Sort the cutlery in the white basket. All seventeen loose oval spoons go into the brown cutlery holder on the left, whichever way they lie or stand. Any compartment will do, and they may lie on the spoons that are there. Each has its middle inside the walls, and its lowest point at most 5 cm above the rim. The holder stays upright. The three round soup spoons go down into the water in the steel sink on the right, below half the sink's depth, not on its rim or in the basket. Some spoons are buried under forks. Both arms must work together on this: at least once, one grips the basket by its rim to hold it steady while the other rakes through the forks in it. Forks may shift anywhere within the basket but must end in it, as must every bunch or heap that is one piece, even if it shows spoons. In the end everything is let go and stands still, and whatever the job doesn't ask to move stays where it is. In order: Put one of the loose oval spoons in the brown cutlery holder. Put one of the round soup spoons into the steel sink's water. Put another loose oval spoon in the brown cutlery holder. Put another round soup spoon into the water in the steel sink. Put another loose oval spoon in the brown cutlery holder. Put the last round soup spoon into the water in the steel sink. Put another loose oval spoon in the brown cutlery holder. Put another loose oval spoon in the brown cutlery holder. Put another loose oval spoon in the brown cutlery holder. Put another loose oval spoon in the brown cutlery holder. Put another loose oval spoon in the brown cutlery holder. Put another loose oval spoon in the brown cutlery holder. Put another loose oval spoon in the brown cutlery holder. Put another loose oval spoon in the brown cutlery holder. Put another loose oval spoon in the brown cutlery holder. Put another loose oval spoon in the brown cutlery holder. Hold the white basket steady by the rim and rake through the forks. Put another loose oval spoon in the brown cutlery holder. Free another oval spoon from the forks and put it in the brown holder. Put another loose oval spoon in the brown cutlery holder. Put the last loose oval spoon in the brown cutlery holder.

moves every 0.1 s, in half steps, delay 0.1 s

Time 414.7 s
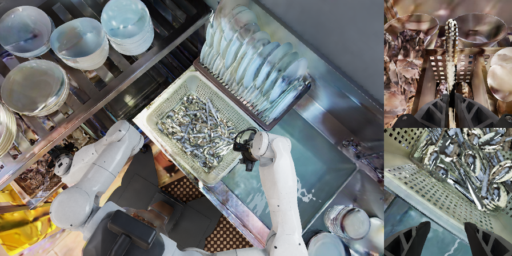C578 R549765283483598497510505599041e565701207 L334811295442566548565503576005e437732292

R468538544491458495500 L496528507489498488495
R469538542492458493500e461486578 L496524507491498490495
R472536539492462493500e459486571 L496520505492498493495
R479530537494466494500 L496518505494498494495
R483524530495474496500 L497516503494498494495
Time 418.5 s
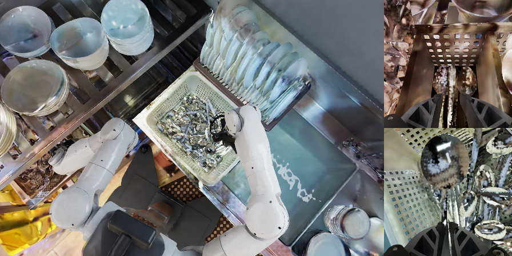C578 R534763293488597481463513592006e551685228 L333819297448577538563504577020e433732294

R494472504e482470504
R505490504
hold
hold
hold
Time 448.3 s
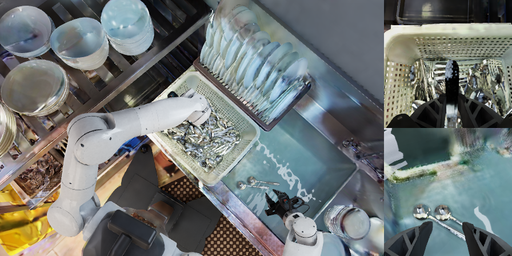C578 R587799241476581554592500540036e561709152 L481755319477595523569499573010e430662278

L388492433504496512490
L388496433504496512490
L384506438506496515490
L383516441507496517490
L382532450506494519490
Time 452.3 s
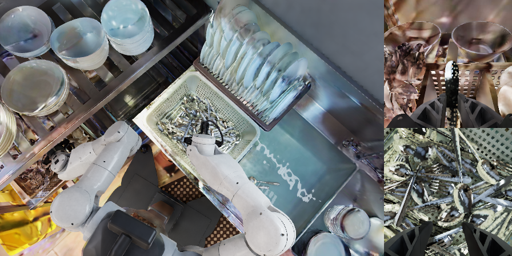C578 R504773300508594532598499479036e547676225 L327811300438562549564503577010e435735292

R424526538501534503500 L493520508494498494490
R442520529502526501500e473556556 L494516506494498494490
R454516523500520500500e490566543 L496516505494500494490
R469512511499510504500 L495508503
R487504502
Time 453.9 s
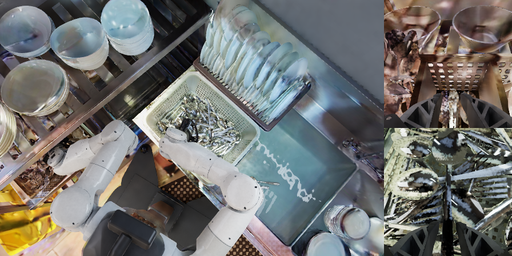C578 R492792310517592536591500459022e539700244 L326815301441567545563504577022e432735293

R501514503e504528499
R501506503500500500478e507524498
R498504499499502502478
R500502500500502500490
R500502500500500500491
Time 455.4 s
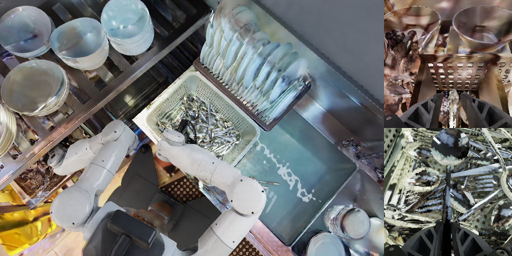C578 R490780306517592535591499458010e543698241 L326815301441567545563504577022e432735293

R523410495
R534420494
R541436491e534482461
R539456490e530490466
R528466491
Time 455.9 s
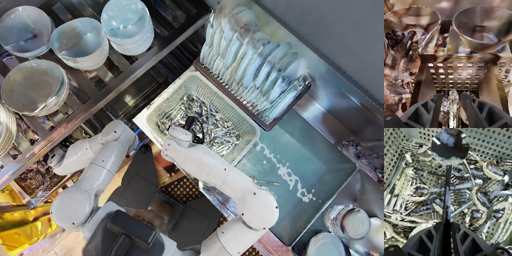C578 R499762304517592536591499458010e548692234 L326815301441567545563504577022e432735293

R515482494
R504494499
hold
hold
R530500480500492500491
R557500462500484500491
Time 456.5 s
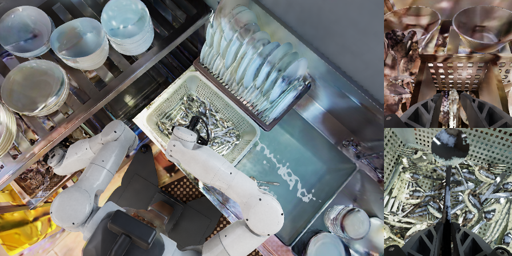C578 R502760302516592536592500461010e553691226 L326815301441567545563504577022e432735293

R586500447500480500491
R596500435500474500491
R605502432500474500491
R603502431497474501491
R603502431497476501491
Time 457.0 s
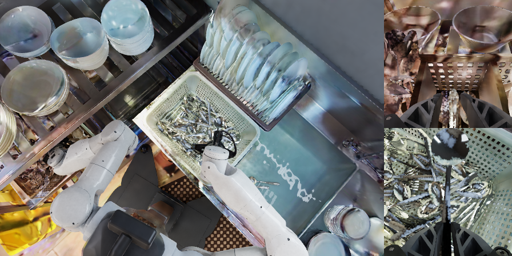C578 R524760288508592539598499482010e565695202 L326815301441567545563504577022e432735293

R602500435500476500491
R601500433500476500491
R603500433499476502491
R610506438498476499491
R631512430498468499491e469450416
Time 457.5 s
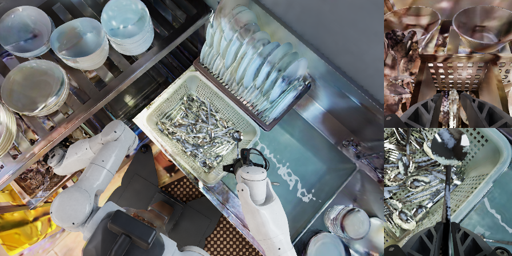C578 R548761274498592539600500506010e567696174 L326815301441567545563504577022e434734292

R655534423496462499491e475472430 L525482481503498505500
R666556421494458500491e481476456 L551464462505494510500
R668584426490452499491e492474497 L575450445506492515500
R667606430486448497491e502476539 L587440436505492516500
R653624435484452497490e512488572 L603444446499490515500
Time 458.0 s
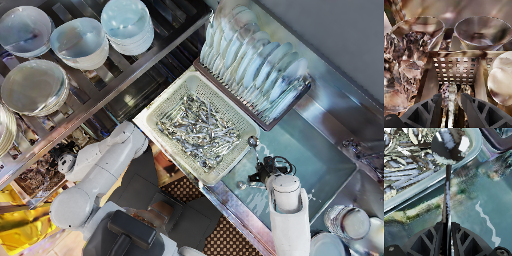C578 R571767269488590542595498531010e564691169 L337807293434560545560505580022e444727289

R622622457486466497490 L608448461498488512500
R577616484494478500490 L619456492498492506508e557358456
R557618494496484499490 L621464505495494503508e528348461
R533628490496492501490 L626468521497498497510
R517630493e509574554 L627470524496502494506
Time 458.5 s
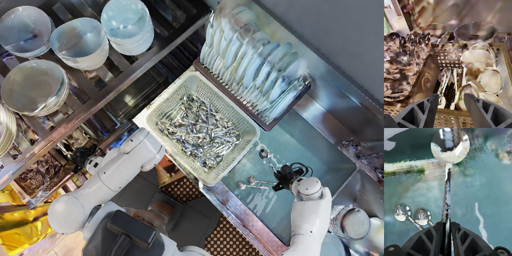C578 R595800263480592532584499555010e567697191 L370796288426557537552512585031e460694275

R504630493e504582546 L621464524494508494506e486378447
R500630494 L624460527493514489500e461380459
R497616495 L621454522490514486500
R500604494 L617448523487518487500
R501582496 L614442524486524485500e429400447
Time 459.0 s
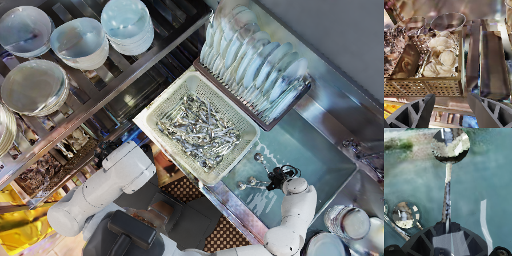C578 R596829262479593532584500555010e567715203 L400785293435566538562517577037e454665259

R501568496 L615436522485528482500e411404457
R503552497 L612434519485526482500
R501542498e487548506 L612434519483528482500
R501532498e489538502 L616436520483530482500e420454473
R497526501 L616440520482528483500e427468492
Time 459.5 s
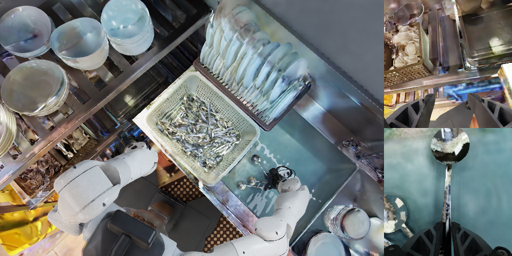C578 R596841262480593531584500555010e564726208 L426770297454579539580518557037e439648248

R497514501500498500520 L624454521483526482500
R500504500500498500520 L626464526485526482500
R501500503500500500516 L628482526486526485500
L629496524486524487500
R491470489505502504500 L629512524487520489500
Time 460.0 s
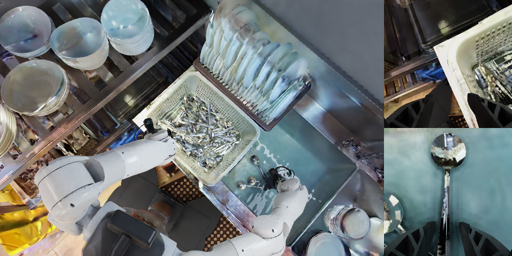C578 R596844262480593531583500555029e564726205 L461762302476591533594513531037e433647252

R486438472509506505500 L628522526489518488500
R484406459513510506505 L626528526489518490500e542552565
R472392459516510510505 L626528526489518490500e541560567
R472384459518512510506e504444343 L630530523487516487500
R471384461518512508500e483476332 L627528524489516488500
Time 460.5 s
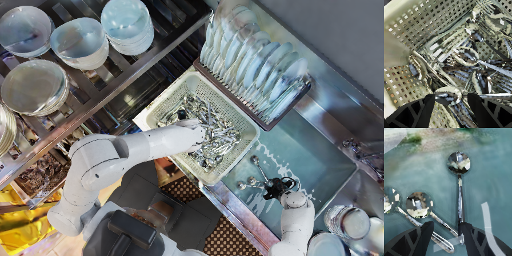C578 R593825251478589540587500549034e568713186 L490768308488596526598508516037e442658265

R474388470520512509500 L619528523489516490500
R476396477518510508500 L611524523491516490500e540582543
R486418480515508505500 L588518519494512492500e528572537
R489436488511506504500 L568514510494508492500
R493466496506502502500 L535506508497504497500
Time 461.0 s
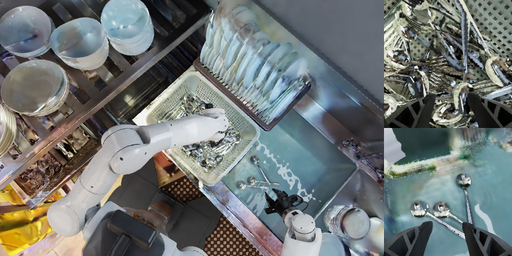C578 R587801241476582552592501540036e561714153 L517775314499598519600501502037e453676275

R497488503 L513502500
L504498499
hold
L501500496
L501502496
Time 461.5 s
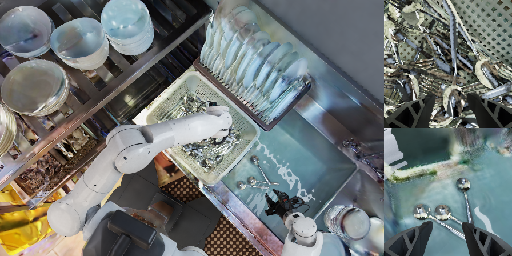C578 R587799241476581554592500540036e559715150 L518775314499598518600500501037e455680275

L501502496
L501502496
L501500496
L501500496
L501502496
L501502496
L501500496
L504518512504500499481
L506534527509502499481
L503544535508502501489
L504540537508502501500e504542518
L505544529506502500500e502544520
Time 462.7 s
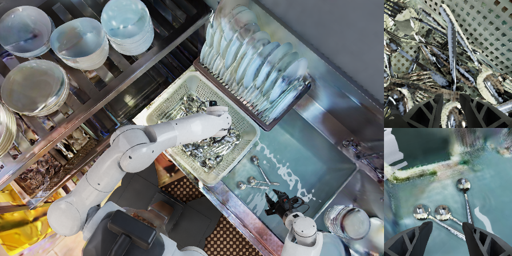C578 R587799241476581554592500540036e559715150 L519782321499597525600501499019e456685277

L506550519503500499500
L504540512
L502528507
L503514505
L501510503e494516513
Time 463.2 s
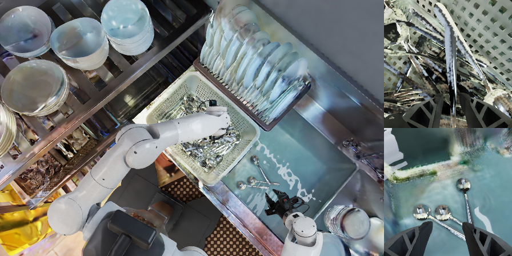C578 R587799241476581554592500540036e559715150 L519791325500597526600500500019e457692279

L504504501501500498481e492510512
L503504497499498497481
L501500496500500500493
L501500496500500500494
L501500496500500500494
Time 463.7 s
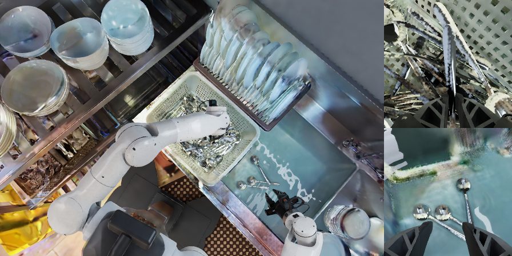C578 R587799241476581554592500540036e559715150 L520791325500596526600500500006e456693281

hold
L501488496
L501476496
L503454499
L500438500
L484420503500492500494
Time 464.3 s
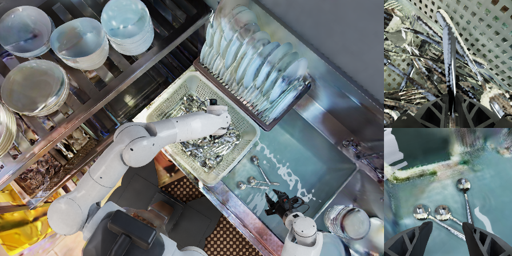C578 R587799241476581554592500540036e559715150 L520783325500596526600500500006e454688281

L468412502498484499494e458446511
L445418507501472498494e444442515
L430430506499466497494
L429442504498468499494
L437448506500470500494
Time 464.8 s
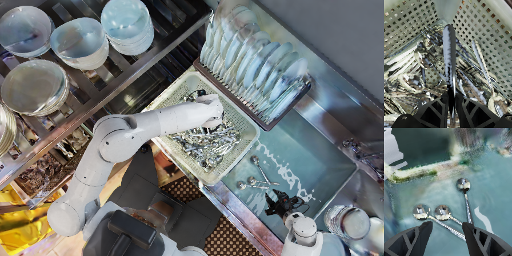C578 R587799241476581554592500540036e559715150 L505763327494597525597499525006e443676282

L451462502499478502494
L461470502500482500494
L481486500498490499494
L494496500
hold
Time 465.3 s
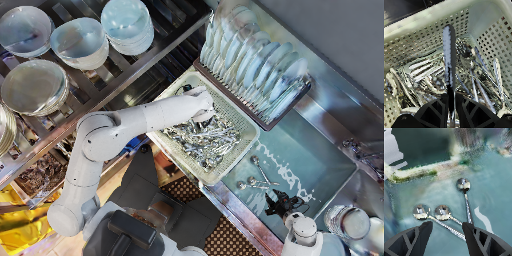C578 R587799241476581554592500540036e559715150 L497757327491597523593500537006e436669282

hold
hold
L468498483503492503494
L438496466506484506494
L408492448508476509494
L393494436508472509494
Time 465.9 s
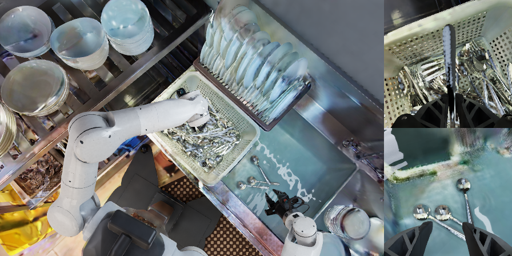C578 R587799241476581554592500540036e559715150 L487756322485595526588501548006e430663280

L385494434508472509494
L385496434507472511494
L386500436508474513494
L385504440510476514494e456464462
L383518446510478514494
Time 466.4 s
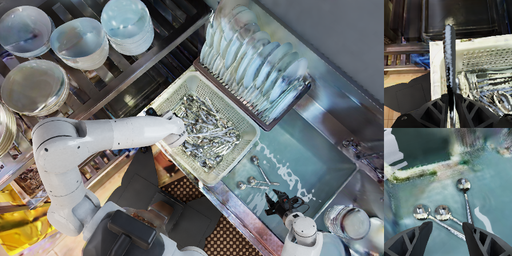C578 R587799241476581554592500540036e559715150 L457755306469591527572503569006e417653273

L381528453511480516494
L383544460510486520494
L386552468509490522494e516494489
L387564472509492524494e538504500
L387564483511494525494
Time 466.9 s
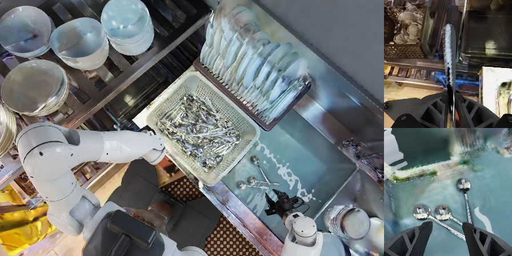C578 R587799241476581554592500540036e559715150 L432765298453583531562506578006e414651271

L387570479508494526494
L391570478509494524494e576542530
L389564479510496527494
L386558481510496527494
L379544476513496530494e588586532
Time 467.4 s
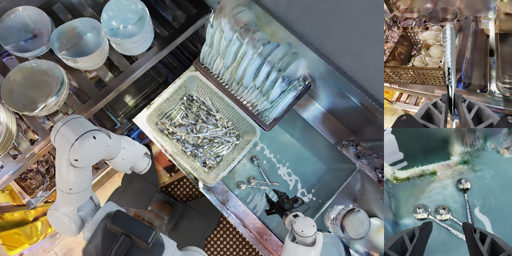C578 R587799241476581554592500540036e559715150 L404783294435567536556509583006e430662278

L375528475517496531494e596600522
L375508475519500532494
L374494472521500532494
L376480469523502531494e576638494
L379472472525506532494e549654498
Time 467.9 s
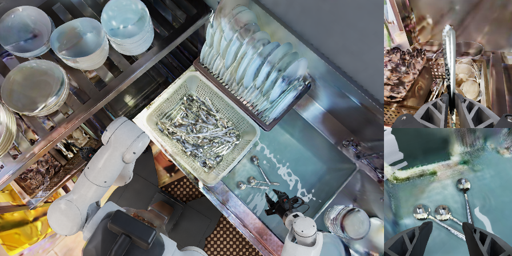C578 R587799241476581554592500540036e559715150 L369786288419537545550506586006e451694283

L389474486523514527494
L396482501519520519494
L413490519512524508494e446618530
L425498528506524502494e430594531
L440508526501518498494
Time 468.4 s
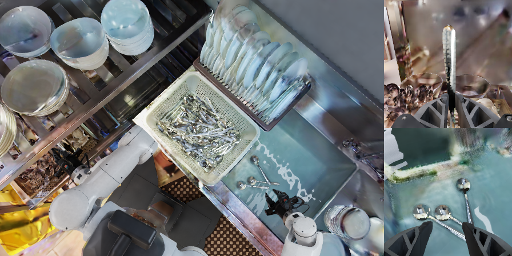C578 R587799241476581554592500540036e559715150 L344782289425519563564500577006e450726286

L453520526496514494494
L470534520489506488494
L484544511484500484494e494508500
L488552511481496481494e497498501
L490560511478496478494
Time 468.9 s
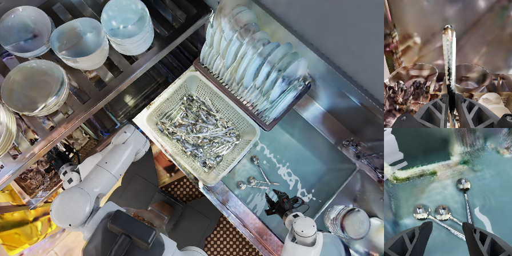C578 R587799241476581554592500540036e559715150 L337793293431536563568501573006e442733289

L489560513479496476494
L487558513478496478494
L489552513481496481494
L491546514485496482494
L492540510486496485494
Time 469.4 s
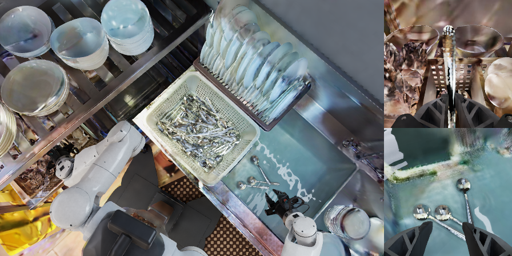C578 R587799241476581554592500540036e559715150 L334808295439561551565502576006e438732291

L492534510487498487494
L495528509491498489494
L495524509492498491494
L496522505492498493494
L496520505492500493494
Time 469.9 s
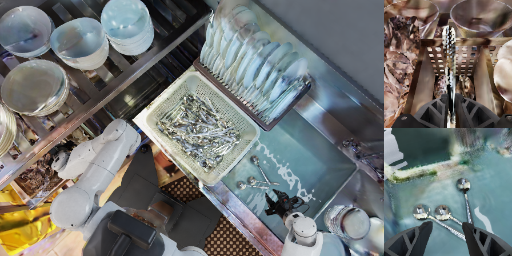C578 R587799241476581554592500540036e559715150 L333816297444571543564503577006e435732293

L495516503494500494494
L495514503496498494494
L497508501
hold
hold
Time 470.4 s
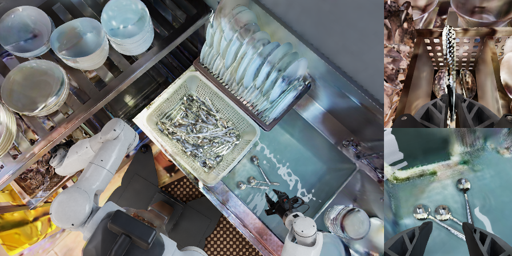C578 R587799241476581554592500540036e559715150 L332819297446574540563504577006e433732294

hold
hold
hold
hold
hold
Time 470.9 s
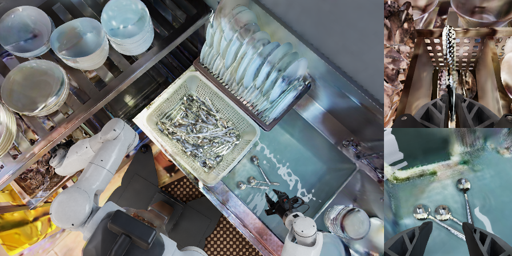C578 R587799241476581554592500540036e559715150 L332819297446574540563504577006e433732294

L500500500500500500515
L500500500500500500515
L500500500500500500512
hold
hold
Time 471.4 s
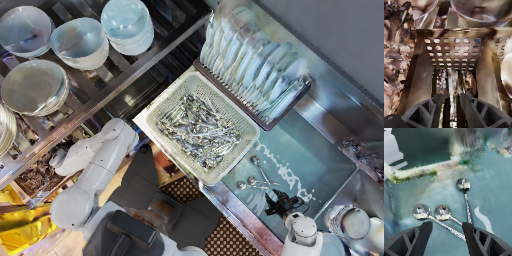C578 R587799241476581554592500540036e559715150 L332819297446574540563504577020e433732294

hold
hold
L520476486505498510500
L538452469509496518500
L563436450509492522500
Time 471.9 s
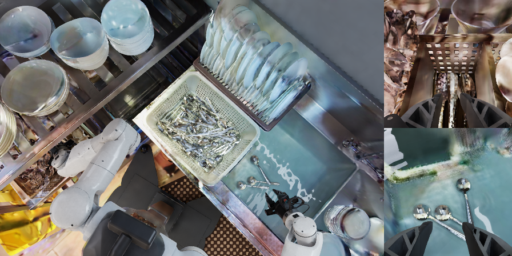C578 R587799241476581554592500540036e559715150 L336814295441569542562505578020e439727291

L572422444512490527500
L592432459506490521500
L604442474501488517500
L616456501499492508509e546358457
L620468513496496501509e514354465
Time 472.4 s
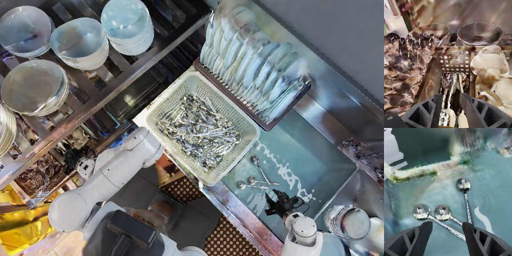C578 R587799241476581554592500540036e559715150 L357799287426555539553511584022e458709280

L619472521496498492510
L621472524497504491506
L617462523495506490506e476382452
L619460523494510485500e451380463
L618454521494510479500
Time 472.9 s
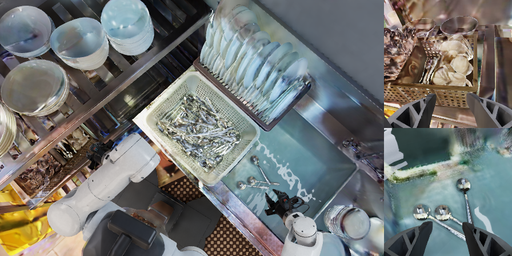C578 R587799241476581554592500540036e559715150 L387791291430561536554513583036e458676268

L614448517491512478500
L608442517489514475500e410396453
L608438517491516472500e393408462
L609436516489516469500
L609436516489518471500
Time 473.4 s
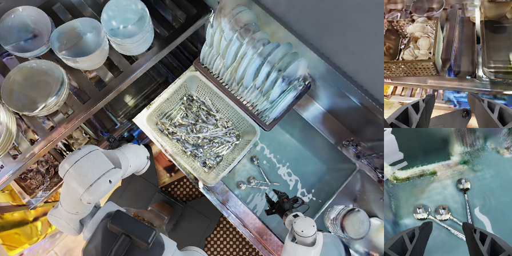C578 R587799241476581554592500540036e559715150 L419775295453580536568507573037e437650255

L611438521491516472500
L611442523489516471500
L616454526489516471500
L621466530491516472500
L622484533491514476500
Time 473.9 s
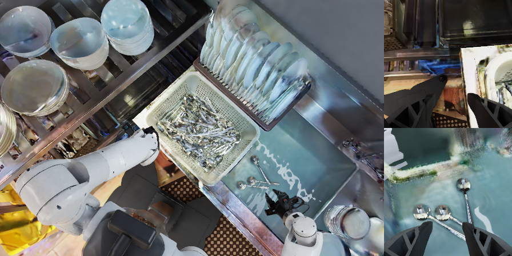C578 R587799241476581554592500540036e559715150 L448762301480593531578496562037e425643249

L621496535492512478500
L621512536492512480500
L617522540493510483500
L617528542492510485500
L619530540492510485500
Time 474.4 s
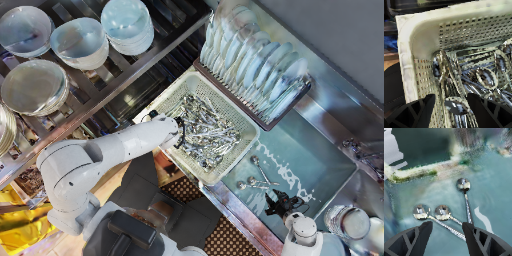C578 R587799241476581554592500540036e559715150 L478766310499597525582487555037e431651262

L619530542495508484500
L617530540495508484500
L617528540492510485500
L617528540492510485500
L611526540495508484500
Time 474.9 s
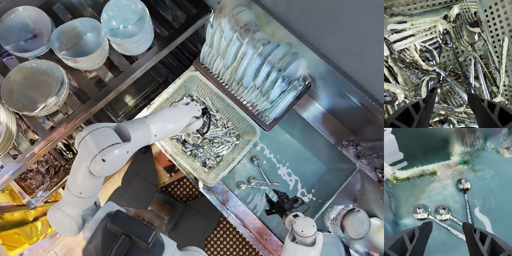C578 R587799241476581554592500540036e559715150 L507773321514597518584479550037e443666274

L602524535496508486500
L580518527498506489500
L561512520497504491500e518558523
L532506511e505534516
L515502501
